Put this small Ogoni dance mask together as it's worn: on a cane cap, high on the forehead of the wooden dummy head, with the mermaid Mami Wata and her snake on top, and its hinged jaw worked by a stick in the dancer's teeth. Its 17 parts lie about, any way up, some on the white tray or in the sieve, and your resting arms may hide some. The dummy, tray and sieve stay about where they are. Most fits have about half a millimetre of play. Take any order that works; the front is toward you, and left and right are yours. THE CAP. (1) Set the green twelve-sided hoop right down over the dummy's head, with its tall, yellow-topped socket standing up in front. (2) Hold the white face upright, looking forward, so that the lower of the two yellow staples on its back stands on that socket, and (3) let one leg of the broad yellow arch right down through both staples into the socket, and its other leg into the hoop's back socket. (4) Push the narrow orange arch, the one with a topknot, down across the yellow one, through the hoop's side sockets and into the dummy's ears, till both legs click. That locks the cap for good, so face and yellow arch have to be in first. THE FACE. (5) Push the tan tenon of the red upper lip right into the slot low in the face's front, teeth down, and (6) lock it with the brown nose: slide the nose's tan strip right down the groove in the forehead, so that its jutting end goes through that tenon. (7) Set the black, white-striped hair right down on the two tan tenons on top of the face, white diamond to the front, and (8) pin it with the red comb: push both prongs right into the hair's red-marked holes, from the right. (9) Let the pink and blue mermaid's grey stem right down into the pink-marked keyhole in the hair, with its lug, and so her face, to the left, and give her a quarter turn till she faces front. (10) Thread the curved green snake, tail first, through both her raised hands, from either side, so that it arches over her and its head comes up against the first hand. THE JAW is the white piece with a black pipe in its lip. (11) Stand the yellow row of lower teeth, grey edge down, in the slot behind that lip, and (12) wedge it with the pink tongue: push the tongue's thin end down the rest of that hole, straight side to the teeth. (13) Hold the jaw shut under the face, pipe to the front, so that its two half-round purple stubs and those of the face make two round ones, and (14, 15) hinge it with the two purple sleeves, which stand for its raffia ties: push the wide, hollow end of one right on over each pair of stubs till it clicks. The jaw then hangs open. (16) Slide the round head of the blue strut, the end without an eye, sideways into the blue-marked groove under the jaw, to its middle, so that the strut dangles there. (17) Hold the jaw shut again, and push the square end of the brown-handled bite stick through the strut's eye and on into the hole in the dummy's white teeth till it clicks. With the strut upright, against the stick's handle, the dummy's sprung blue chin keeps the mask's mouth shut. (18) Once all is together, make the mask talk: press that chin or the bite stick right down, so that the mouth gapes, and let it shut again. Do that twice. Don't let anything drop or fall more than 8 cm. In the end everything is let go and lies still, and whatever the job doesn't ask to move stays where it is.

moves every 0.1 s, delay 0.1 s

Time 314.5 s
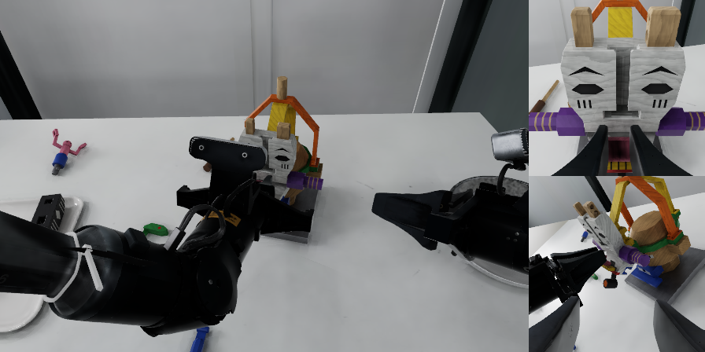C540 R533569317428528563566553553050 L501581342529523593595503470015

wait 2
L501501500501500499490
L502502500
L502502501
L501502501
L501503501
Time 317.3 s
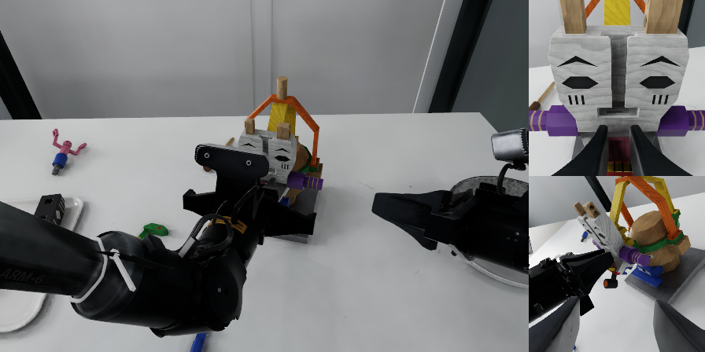C540 R533569317428528563566553553050 L502584344529520594595502470015

L500500500500500500490
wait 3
L500502502
L500504503
L501506504
L501507505
L500500500
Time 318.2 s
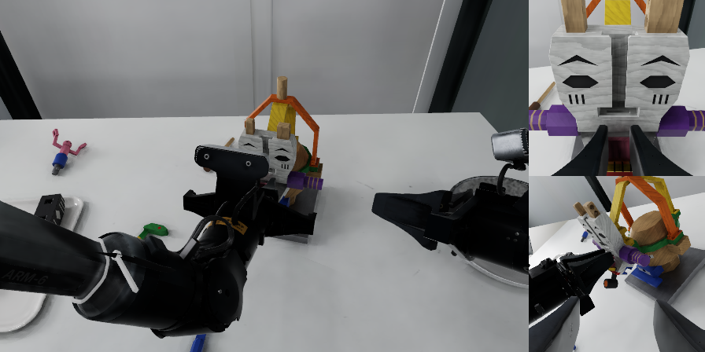C540 R533569317428528563566553553050 L503584344529519594595502470015

L500500500500500500490
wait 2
L500500500500500500517
L499500500500500500517
L497498491500500500513
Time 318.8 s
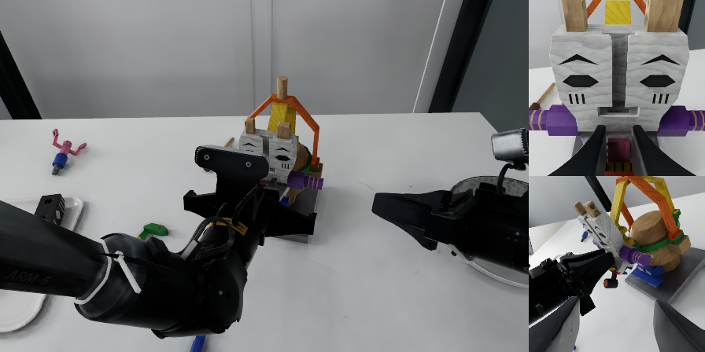C540 R533569317428528563566553553050 L503584344529519594595502470024

L495496483
L491493473498502500500
L489489468496504499500
L480492468492505499500
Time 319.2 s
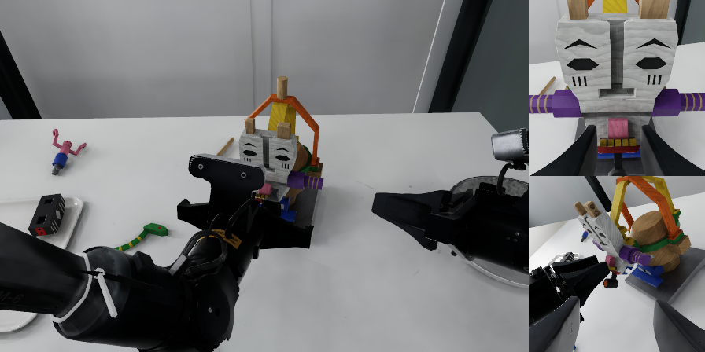C540 R533569317428528563566553553050 L500583337531521593595502468031

L472499470488506500500
L472503474488506500500
L467507481489503500500
L464508486489501500500
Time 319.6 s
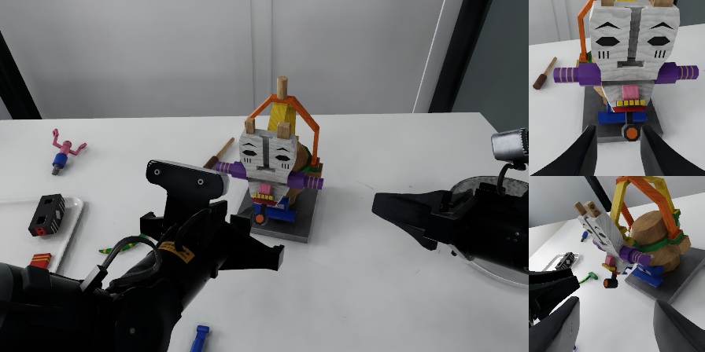C540 R533569317428528563566553553050 L491584328537532587592498462031

L462509489490499500500
L461510491490497501500
L460511493491496501500
L461510494491496501500
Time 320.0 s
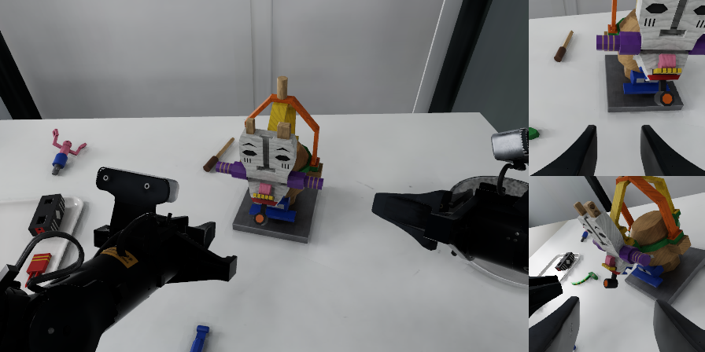C540 R533569317428528563566553553050 L478587325533542584594495466031

L460510495491495500534
L459511495491494500534
L460511496492494500520
L460511496492493500500
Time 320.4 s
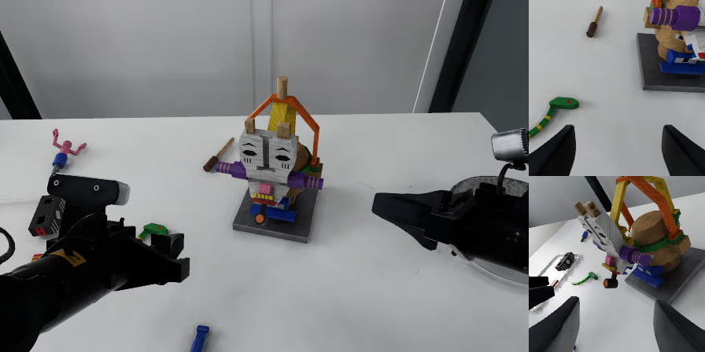C540 R533569317428528563566553553050 L466590324528549582596493472063

L460511496492492500500
L461510496492491500500
L460510496491490500500
L459510497491490500500
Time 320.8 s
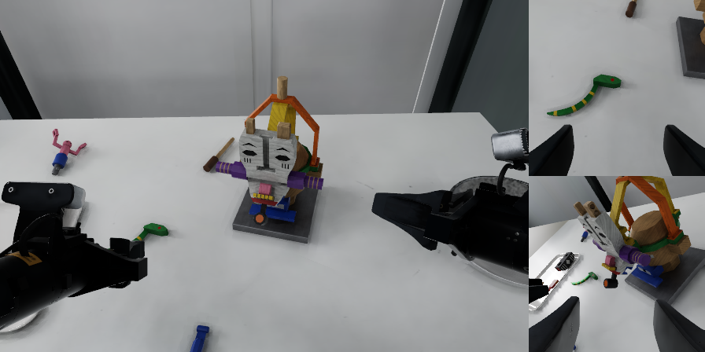C540 R533569317428528563566553553050 L450594323518558580598491485065

L461510497491490500500
L460510496491490500500
L459510496490490500500
L461509496491490500500
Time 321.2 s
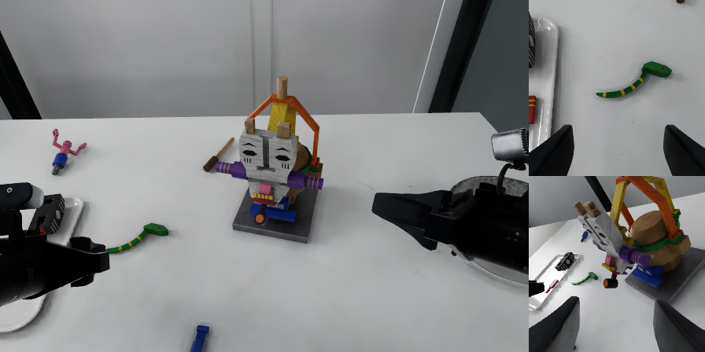C540 R533569317428528563566553553050 L436598323507566575599490500065

L462508497490490500500
L461506500490490499500
L463505501490491499500
L463506500488492499500
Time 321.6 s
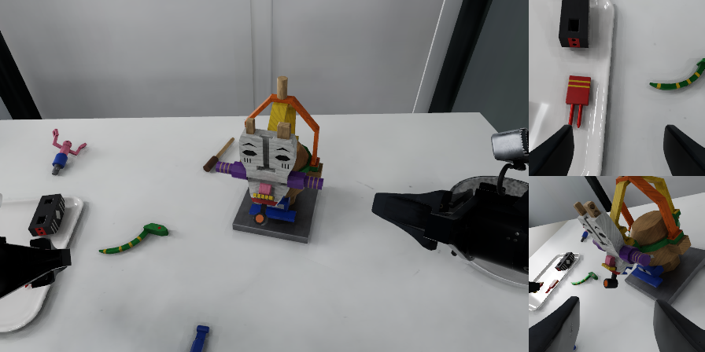C540 R533569317428528563566553553050 L422600322499574567598489514065

L462507500487493499500
L460507499486492499500
L462506499485494499500
L467505499486495498500
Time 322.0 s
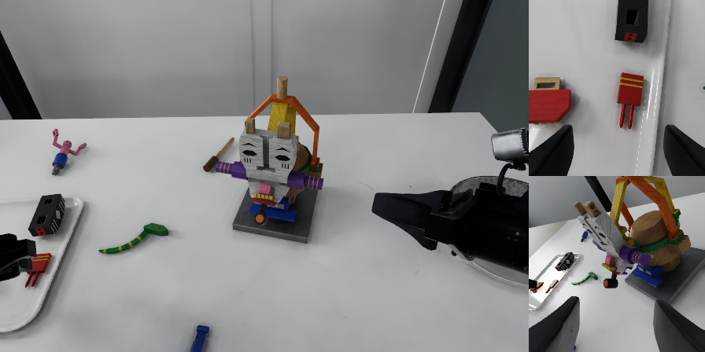C540 R533569317428528563566553553050 L409603322494583555597492523065

L473504499488497499500
L478503499490498499500
L483502499492498499500
L486501499492500499500
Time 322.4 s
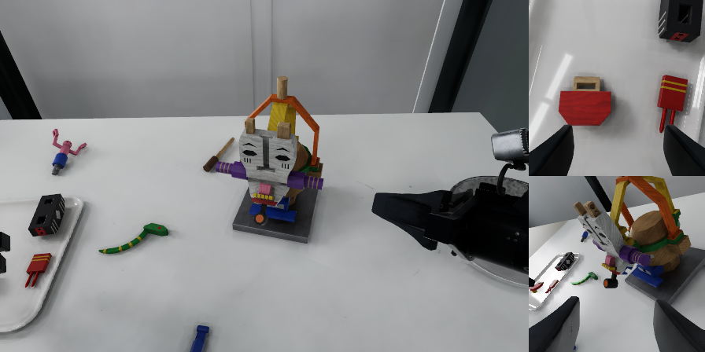C540 R533569317428528563566553553050 L401604322493589544596494527065

L489500499492501499500
L490499500492501499500
L491499500492501499500
L491500500492501500500
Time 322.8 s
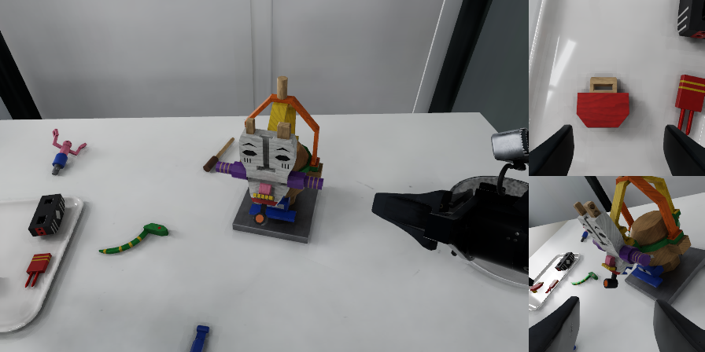C540 R533569317428528563566553553050 L398604322494593537597496526065

L491500499492501500500
L493499499494501500500
L496499499496500499500
L498499499
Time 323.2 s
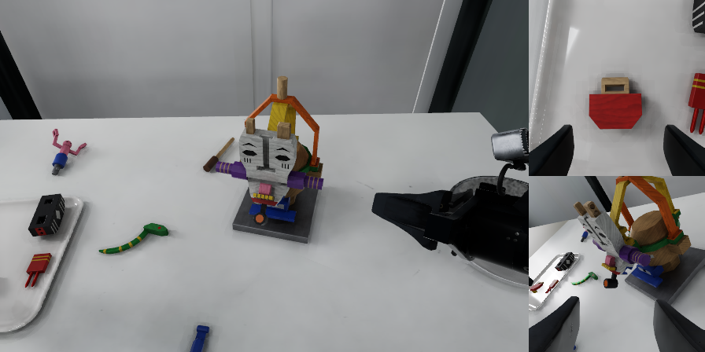C540 R533569317428528563566553553050 L396605322494595530597498524065

hold
hold
hold
hold
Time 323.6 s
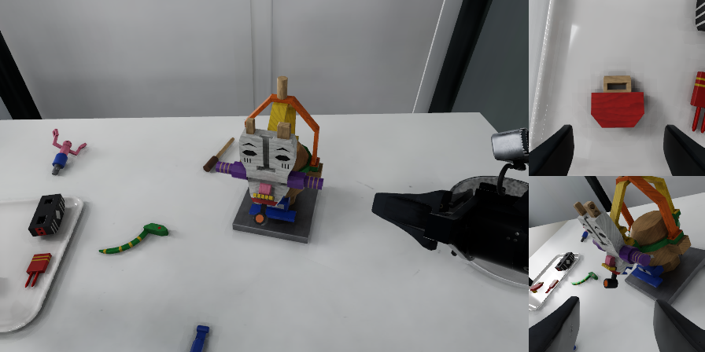C540 R533569317428528563566553553050 L395605322495595530597498525065

hold
hold
hold
L500508503
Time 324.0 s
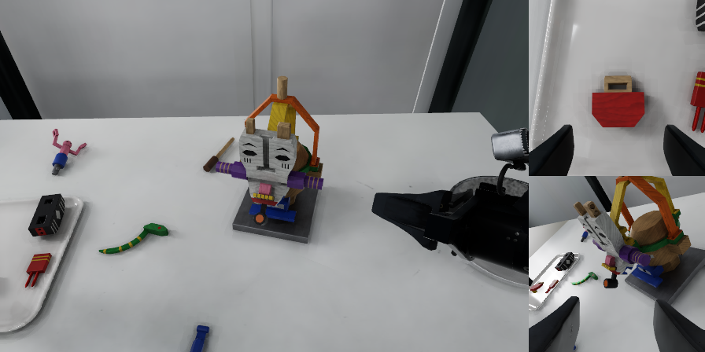C540 R533569317428528563566553553050 L395605322495595529597497525065

L499515505501499500500
L498516506
L499515506
L501514504
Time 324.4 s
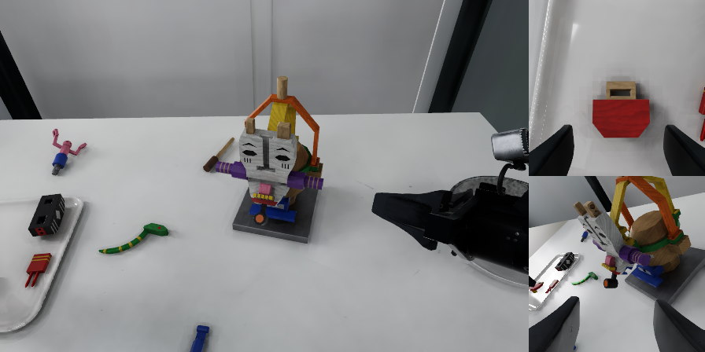C540 R533569317428528563566553553050 L394609323495595529597498526065

L502513503
L502512502
L502511502
L502510502
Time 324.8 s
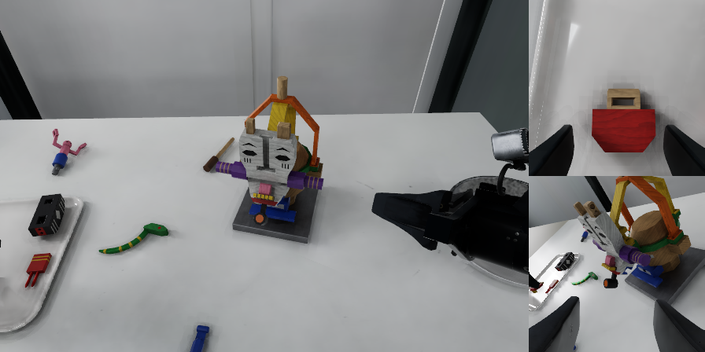C540 R533569317428528563566553553050 L394612324494595529596498526065

L502509502
L502508502
L503506501
L503504500
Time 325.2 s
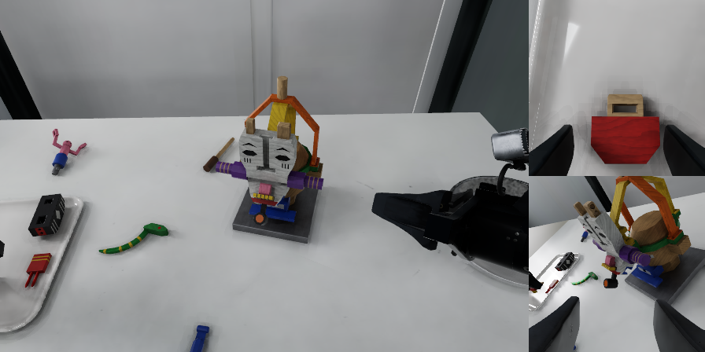C540 R533569317428528563566553553050 L393614325494595529596498526065

L503503500
L503503500
L503503499
L503502499
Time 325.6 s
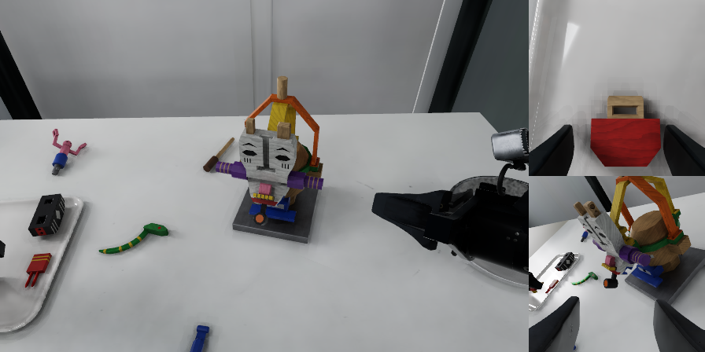C540 R533569317428528563566553553050 L393615325494595530596498526065

L503502499
L502501500
L501500501500500501460
L500499500500500501460
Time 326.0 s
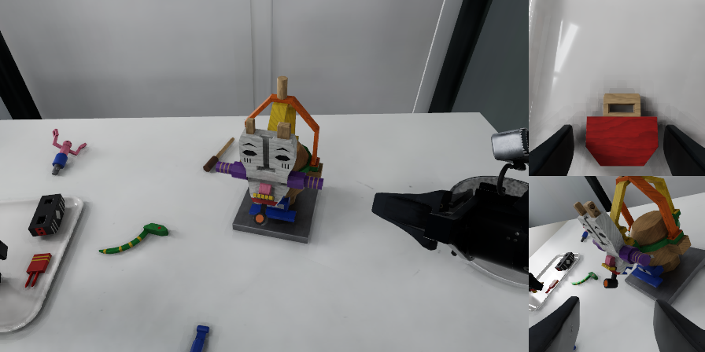C540 R533569317428528563566553553050 L394615325495595530597497526057

L500499500500500501460
L499499500500500500460
L499500500500500500460
L499500500500500500460
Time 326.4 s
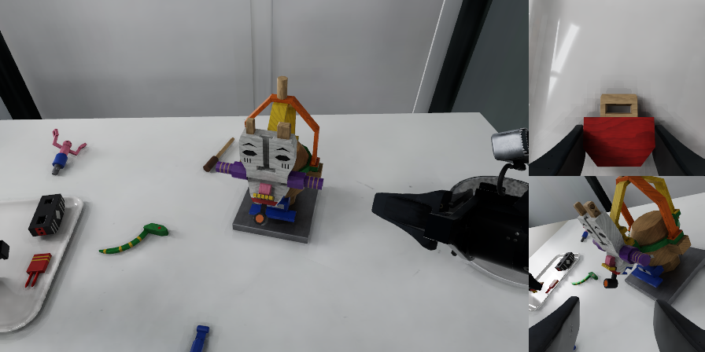C540 R533569317428528563566553553050 L394615325495595530597497526047

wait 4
L502489499500499500490
L504479499501498500490
L520471500
L535466502503499499490
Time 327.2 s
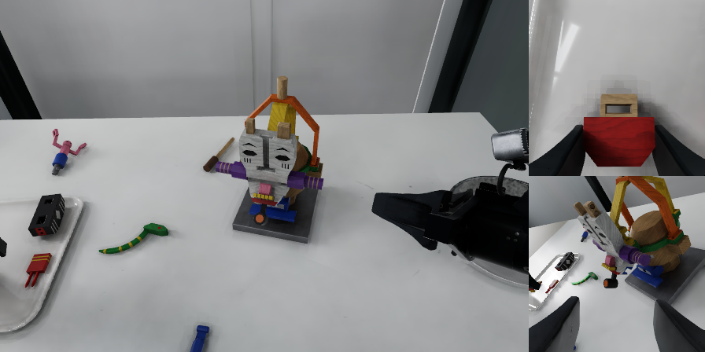C540 R533569317428528563566553553050 L396611324494595530596497527047

L543471504503502499490
L544477503502504499490
L542483502501505499490
L542486501500506499490
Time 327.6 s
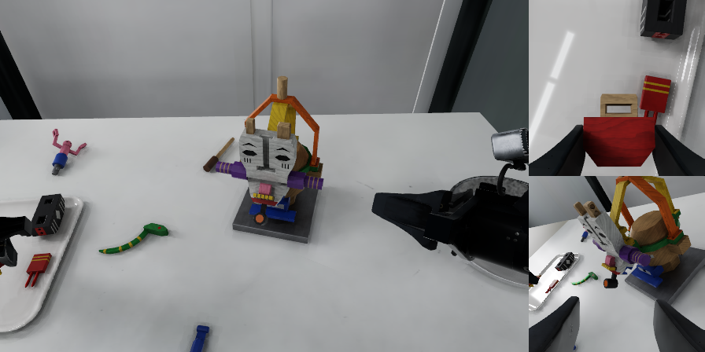C540 R533569317428528563566553553050 L409603326496594533597496523047

L542486501501507499490
L542486502501508499490
L542485503502509499490
L542485504502509499490
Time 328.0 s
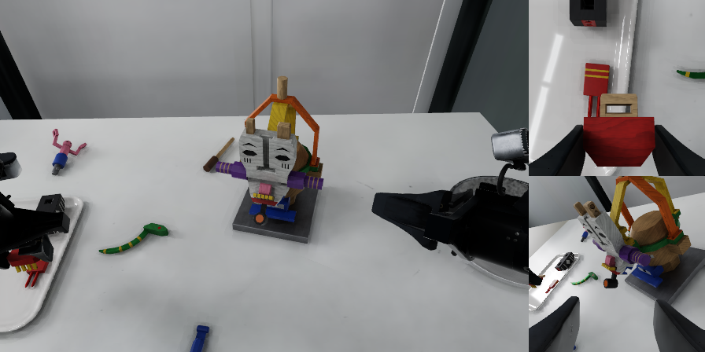C540 R533569317428528563566553553050 L425600326500594534599495512047

L542485504502509500490
L542485503502509500490
L543486502502510500490
L542486502502510500490
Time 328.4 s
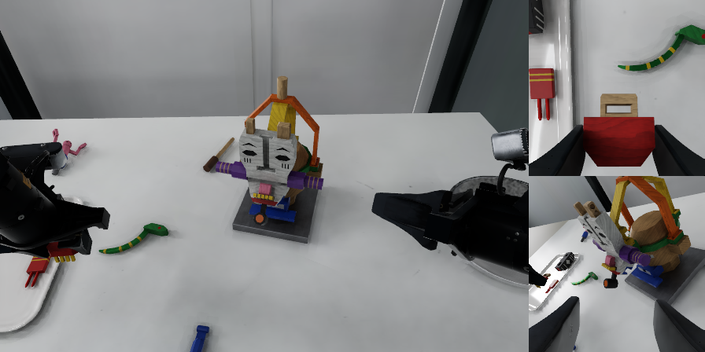C540 R533569317428528563566553553050 L439597327504593535600495500047

L542486502502509500490
L542486501503509500490
L542488501502509500490
L542490500502509500490
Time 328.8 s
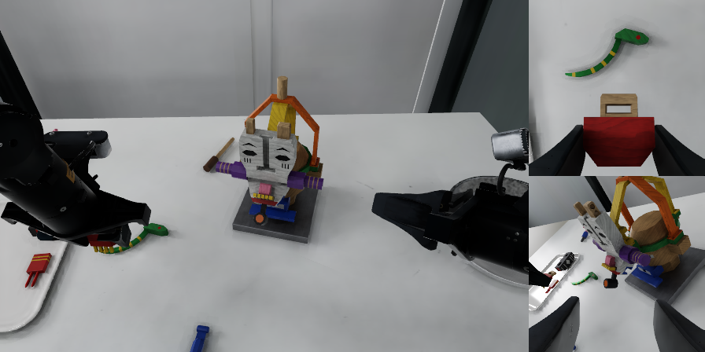C540 R533569317428528563566553553050 L452593327509592538599495489047

L542490500502508500490
L542490500503508500490
L542489501503507500490
L542488501504507500490
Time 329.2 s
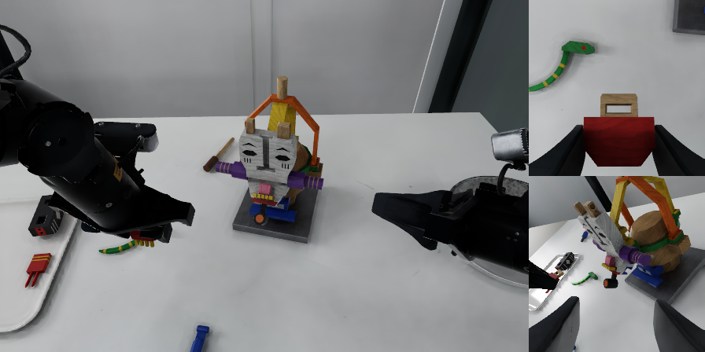C540 R533569317428528563566553553050 L468590327514591540597496477047

L542488500504506500490
L542488501504505500490
L542488502505505500490
L542487502505504500490
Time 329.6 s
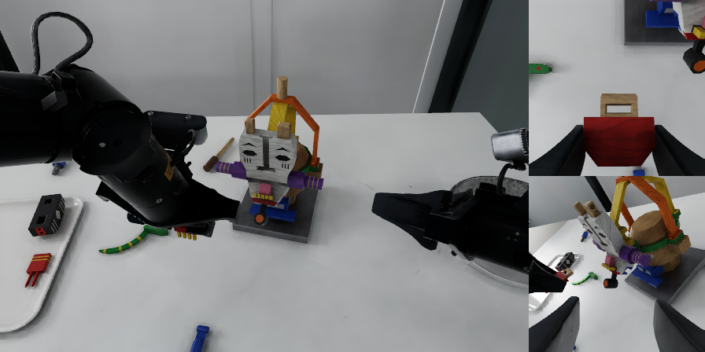C540 R533569317428528563566553553050 L482586327517589543595497469047

L538487505506502500490
L533488507506500500490
L526489508506499500490
L521491507505498500490
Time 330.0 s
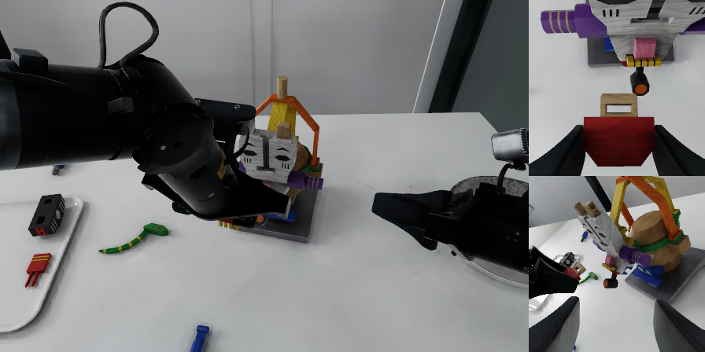C540 R533569317428528563566553553050 L494583329519586548594499466047

L515493506504498500490
L510494508503498500490
L506495509
L504496510501498500490
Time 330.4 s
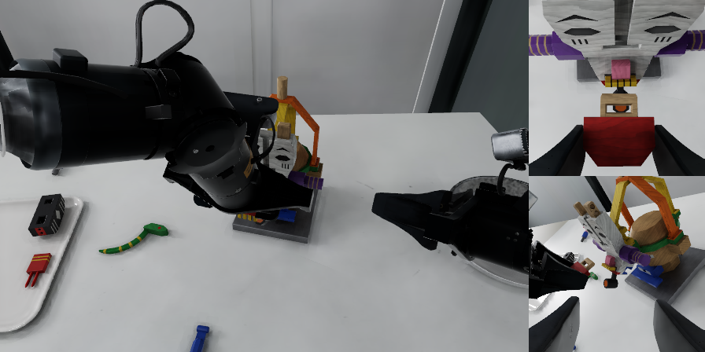C540 R533569317428528563566553553050 L498582331518584551594500467047

L504496510
L503496510501498500490
L502496510502498500490
L501497509
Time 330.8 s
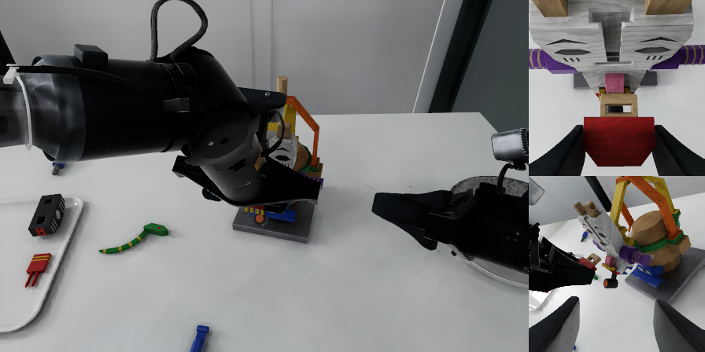C540 R533569317428528563566553553050 L500582333518583552594500467047

L500497507
L499497505
L499496504
L498496504
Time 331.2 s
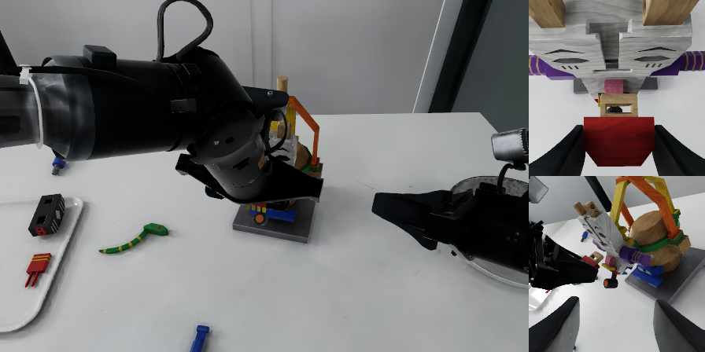C540 R533569317428528563566553553050 L501582334518583553595500468047

L498497503
L499499501
hold
hold
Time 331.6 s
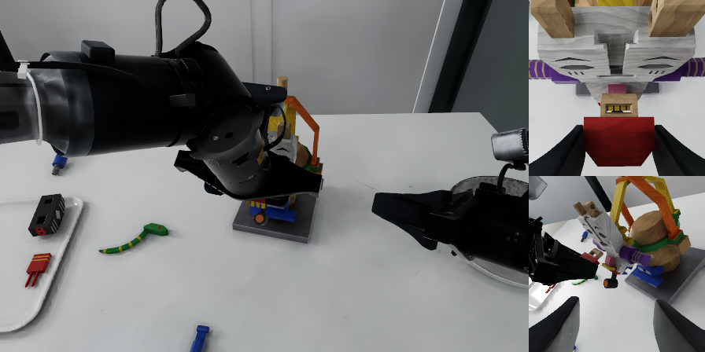C540 R533569317428528563566553553050 L500581335518583553595500469047

hold
L501499503500499500490
L501499506
L501499506500498499490
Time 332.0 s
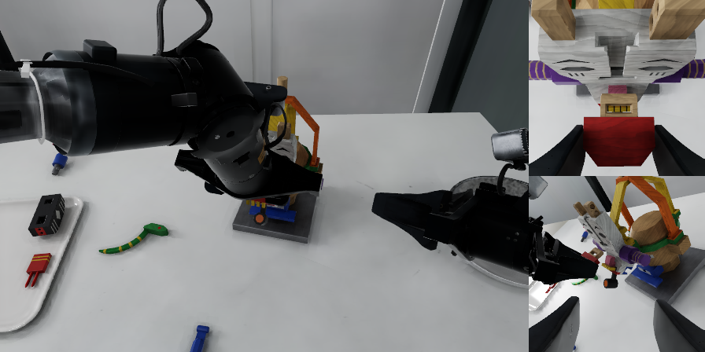C540 R533569317428528563566553553050 L500581336517583554595500469047

L500499505
L500500504
L500500503
hold
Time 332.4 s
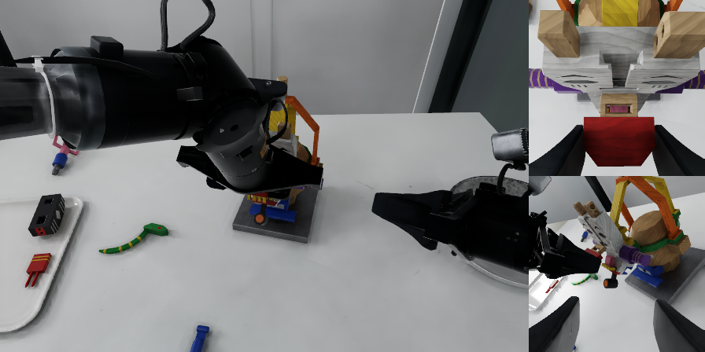C540 R533569317428528563566553553050 L501580338517582554596500471047

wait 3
L501500500
hold
hold
L501501501
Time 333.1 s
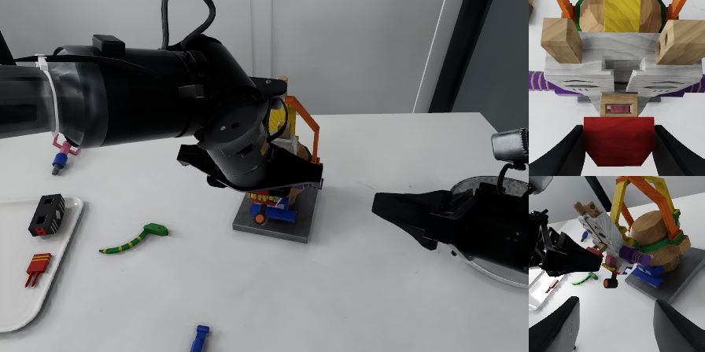C540 R533569317428528563566553553050 L501580338517582554596500471047

L501500502
L501500503
L501500503
L501500504
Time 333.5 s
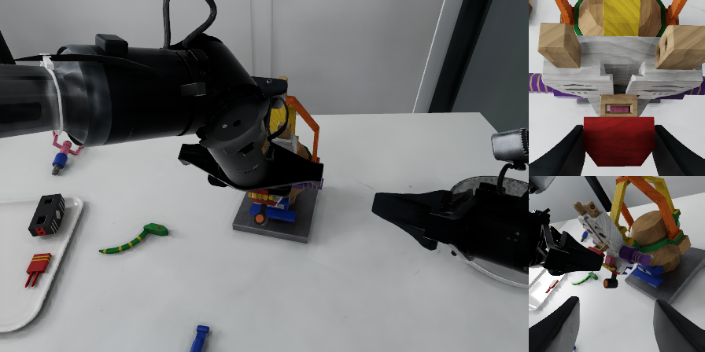C540 R533569317428528563566553553050 L501580339517582554596499471047

L502500506
L502499507
L502499508
L501499506
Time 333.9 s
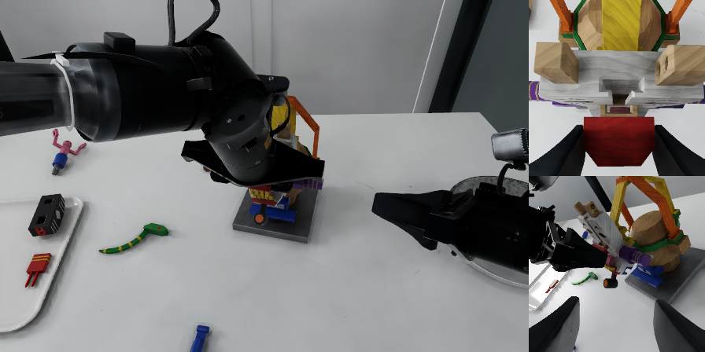C540 R533569317428528563566553553050 L502581341517583554596499471047

L501498505
L501498505
L501498505
L501498504
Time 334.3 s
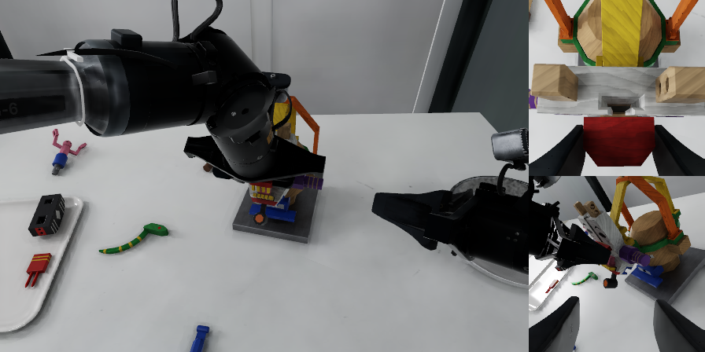C540 R533569317428528563566553553050 L502580342517583553596499471047

L500498503
L500498503
L500498503
L500498503
L500498503
L500499502
L500499502
L500499502
L500499502
L500499502
L500499502
L500499502
L500499502
hold
L500500500
hold
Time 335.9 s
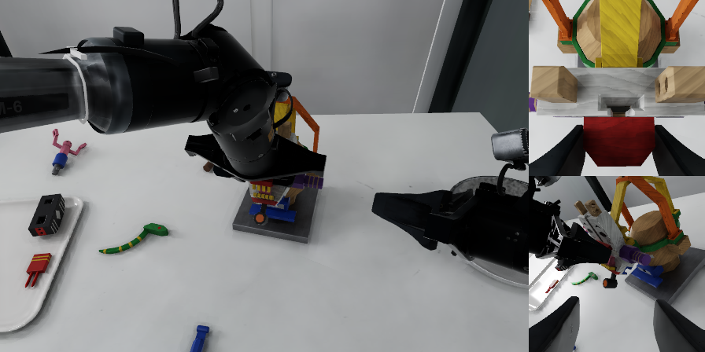C540 R533569317428528563566553553050 L502580342517583553596500471047

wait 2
R507506501498507497481 L500500499500500500517
R514511503497514495481 L499500499500500500517
R524519505494520494490 L498492494500500500514
R529523506492521495500 L497485485
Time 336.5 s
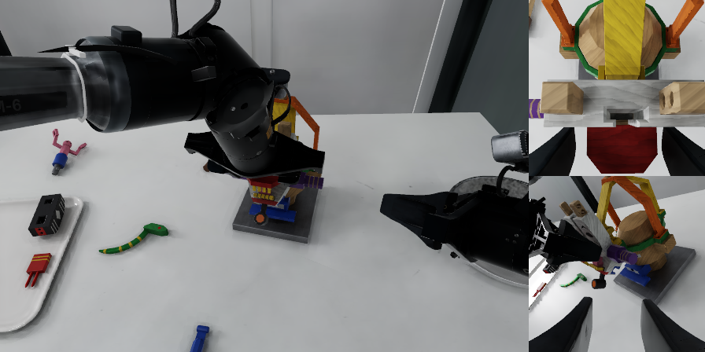C540 R536572318437532571574552543031 L502580344517582554596499471063

R533525507490521495500 L495474477500500497500
R535525508489520495500 L494467471501500493500
R524517505493514496500 L496477474500500494500
R525518506492514497500 L496479476501499489500
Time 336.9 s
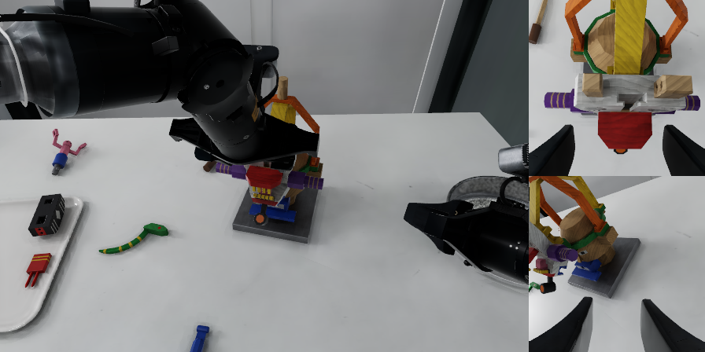C540 R546579322456543579584550520031 L499569339522578558596494472063

R529521508490516496500 L494477476502498484500
R523518506491512497500 L496483480501498487500
R526517509491513496500 L493481483501497485500
R529517513490514495500 L487480484502495482500
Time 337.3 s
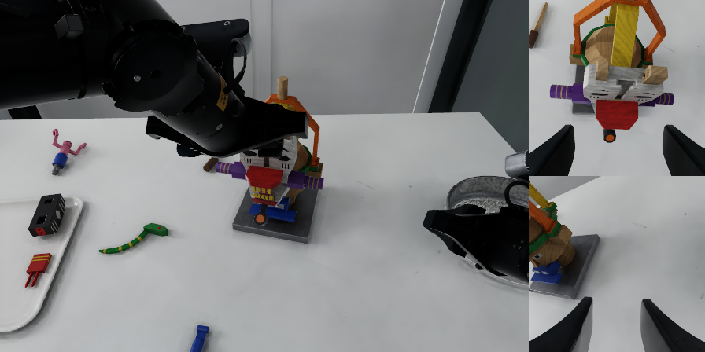C540 R552585325468552579588548505031 L498562335531572562595483473063

R523513510492511496500 L489487486500496486500
R525514511491512495500 L487483485502496485487
R528515512490513495500 L482479484504497484487
R523512510492511495500 L485483485503497486493
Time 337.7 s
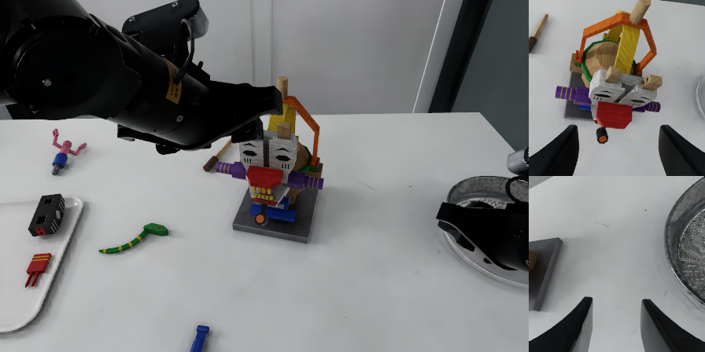C540 R560589329481561577589543488031 L493555333539562568592468476054

R526513511490512495500 L486482486503498486500
R530515514488514494500 L487482485504498485500
R534516516486516493500 L491489487502499489500
R535517516486517492500 L497496491500500494500
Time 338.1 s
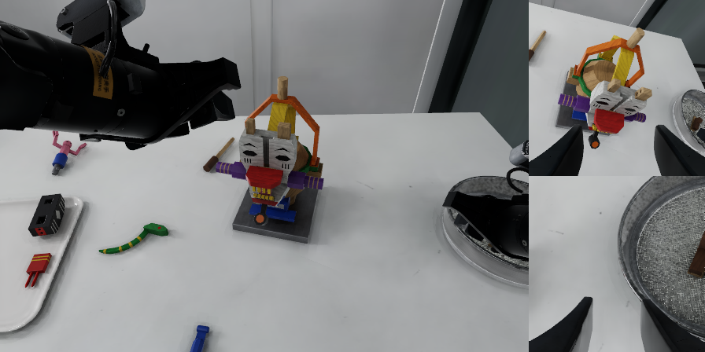C540 R569594335497570571588536469031 L487547330546550573586456476051

R533515514486516492500 L501502494498501498500
R530512512487515492500 L502505494497501499500
R522508508490511495500 L502505494497501500500
R517507506491510495500 L502505494
